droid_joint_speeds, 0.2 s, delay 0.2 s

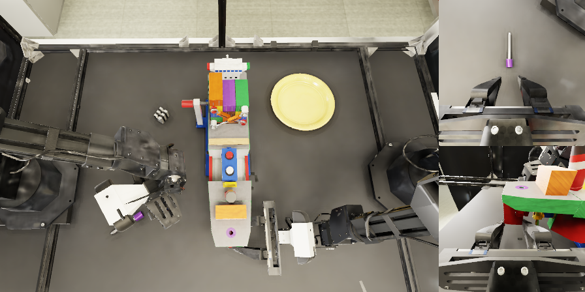R joints 27 34 46 -154 74 172, -126 -17 59, -2 100 -10, 100 3 6, 36. L joints -2 17 22 -14 79 152, -55 180 57, -24 44 -87, 84 54 4, 33. Camera -119 9 684, 32 0 -95, -1 -100 -1

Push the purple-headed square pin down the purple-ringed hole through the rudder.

[-0.02, 0.01, 0.00, -0.01, 0.00, 0.01, 1.00, -0.08, -0.11, 0.34, -0.16, -0.33, 0.15, 0.49]
